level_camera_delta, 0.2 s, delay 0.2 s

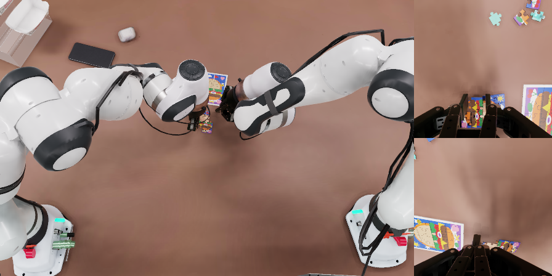R 44 1270 568, -43 90 8, 2 10 -99, 0. L -37 1283 532, 0 100 0, 17 0 99, 28. Camera 1302, 0 94 34, 100 0 0

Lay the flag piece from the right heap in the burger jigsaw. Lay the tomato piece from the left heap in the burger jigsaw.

R500500500500500500501 L499503500500500500499
